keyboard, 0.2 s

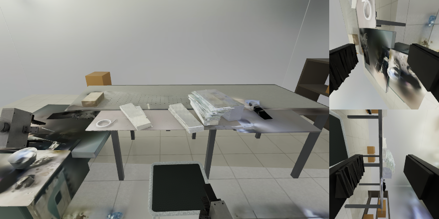R 161 552 414, -11 0 99, 0 -100 0, 60. L -570 392 601, -1 64 77, 3 77 -64, 72. Base. Head 0 25. Camera 569, 0 42 91, 100 0 0

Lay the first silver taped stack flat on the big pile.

R> a1 x1 B 10 2 -0.1
